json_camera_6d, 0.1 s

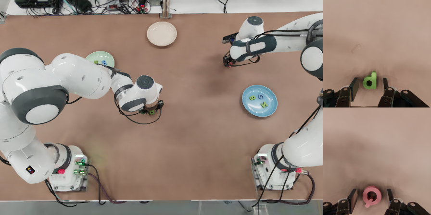R 431 -277 1205, 1 35 94, 92 -36 13, 51. L -53 24 1098, 2 33 94, 95 -30 9, 42. Camera 1057, -1 -34 -94
{"right": {"position": [0.431, -0.277, 1.205], "rotation": [-0.381, -0.866, 0.324, 0.924, -0.360, 0.125], "gripper": 0.051}, "left": {"position": [-0.053, 0.024, 1.098], "rotation": [-0.316, -0.893, 0.322, 0.949, -0.303, 0.090], "gripper": 0.042}}

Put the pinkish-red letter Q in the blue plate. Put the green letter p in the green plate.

{"right": {"position": [0.432, -0.276, 1.201], "rotation": [-0.381, -0.866, 0.324, 0.924, -0.360, 0.126], "gripper": 0.051}, "left": {"position": [-0.054, 0.025, 1.098], "rotation": [-0.315, -0.890, 0.329, 0.949, -0.300, 0.096], "gripper": 0.042}}
